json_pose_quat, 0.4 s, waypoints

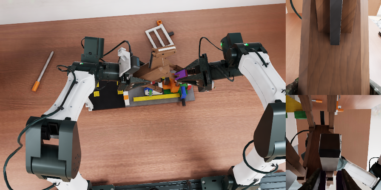R 339 -90 229, 0 97 -26, -100 0 2, 21. L 363 17 215, -3 -97 -25, -100 2 5, 52. Camera 49 61 910, 33 -4 -94, -8 -100 1
{"right": {"position": [0.339, -0.090, 0.229], "rotation": [0.424, -0.557, 0.566, 0.435], "gripper": 0.021}, "left": {"position": [0.363, 0.017, 0.215], "rotation": [0.451, 0.563, -0.554, 0.416], "gripper": 0.052}}

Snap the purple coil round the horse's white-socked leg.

{"right": {"position": [0.339, -0.083, 0.220], "rotation": [0.421, -0.546, 0.576, 0.439], "gripper": 0.009}, "left": {"position": [0.362, 0.018, 0.214], "rotation": [0.451, 0.566, -0.553, 0.414], "gripper": 0.038}}
